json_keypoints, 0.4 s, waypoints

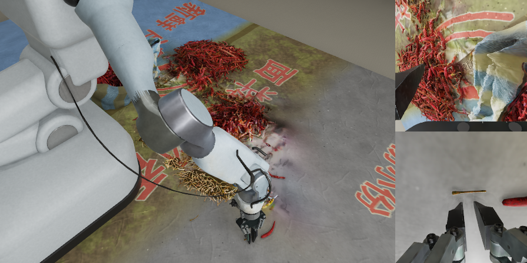R 106 -658 12, -9 -23 -97, 93 -37 0, 14. L 379 218 202, 39 -43 -81, -65 49 -58, 101. Camera -344 -845 990, 51 48 -72, 69 -73 0
{"right": {"points": [117.5, -630.9, 128.0, 90.4, -652.1, 11.8, 121.8, -664.6, 11.7]}, "left": {"points": [332.5, 269.9, 299.3, 340.1, 248.0, 167.0, 418.8, 188.2, 236.7]}}

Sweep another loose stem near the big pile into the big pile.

{"right": {"points": [127.1, -611.0, 128.1, 98.3, -629.9, 11.8, 129.3, -644.8, 11.7]}, "left": {"points": [333.4, 270.0, 300.4, 340.0, 249.9, 167.7, 418.9, 188.5, 236.4]}}
